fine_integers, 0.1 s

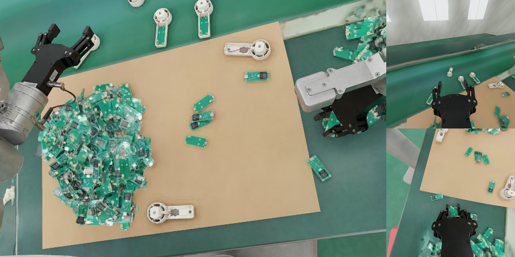R 330 -239 53, -24 51 -83, 90 43 0, 26. L 458 210 199, 95 -16 -29, -15 -99 3, 71. Camera 147 -198 701, 24 29 -93, 8 -96 -28
33028,-23871,5316,-13914,-22049,-4279,2569,45807,21032,19928,24270,-1629,18014,7060

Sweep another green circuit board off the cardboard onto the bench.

32985,-23763,5333,-13949,-22026,-4287,2454,45807,21032,19928,24270,-1629,18014,7060
